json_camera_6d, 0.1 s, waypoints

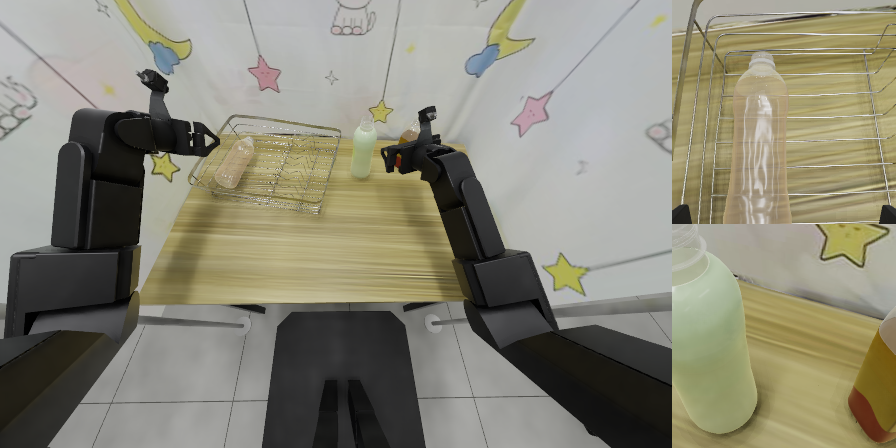R 177 -211 522, -31 -56 76, 94 -29 17, 99. L -329 -208 459, 17 -34 92, 98 18 -11, 75. Base. Camera 508, 0 -50 -87
{"right": {"position": [0.177, -0.211, 0.522], "rotation": [-0.124, -0.773, -0.622, 0.942, -0.289, 0.171], "gripper": 0.099}, "left": {"position": [-0.329, -0.208, 0.459], "rotation": [0.129, -0.922, -0.365, 0.977, 0.181, -0.110], "gripper": 0.075}, "base": [0.000, 0.000, 0.000]}

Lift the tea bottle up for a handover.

{"right": {"position": [0.208, -0.209, 0.530], "rotation": [-0.118, -0.770, -0.627, 0.938, -0.294, 0.184], "gripper": 0.100}, "left": {"position": [-0.329, -0.208, 0.459], "rotation": [0.129, -0.922, -0.365, 0.977, 0.180, -0.110], "gripper": 0.077}, "base": [0.000, 0.000, 0.000]}
